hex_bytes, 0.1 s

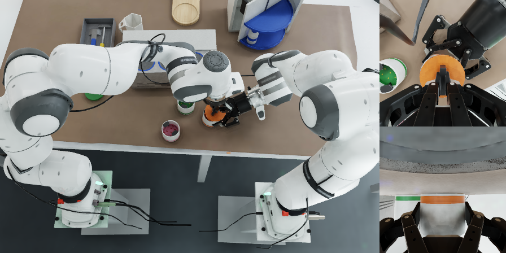R 98 1071 469, -88 41 -25, 28 0 -96, 70. L 109 992 468, 10 99 5, 84 -5 -54, 10. Camera 1094, 1 93 37, 100 -1 0

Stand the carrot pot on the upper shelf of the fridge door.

800800800800800800A7B7FE7FF81380380080FFFA
